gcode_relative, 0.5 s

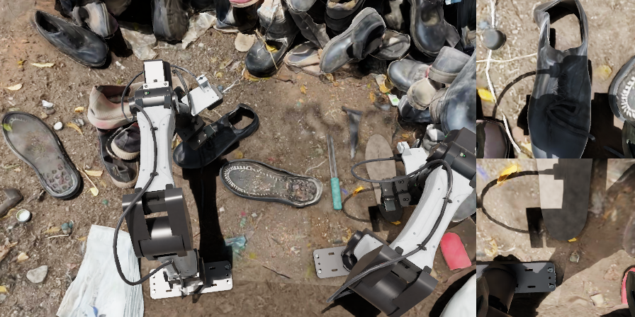R 111 -310 141, -1 1 -100, 0 -100 -1, 98. L 361 140 143, 22 -40 -89, -87 -50 1, 97. Camera -64 93 1063, 33 -4 -94, -12 -99 0

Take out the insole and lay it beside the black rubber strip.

M2
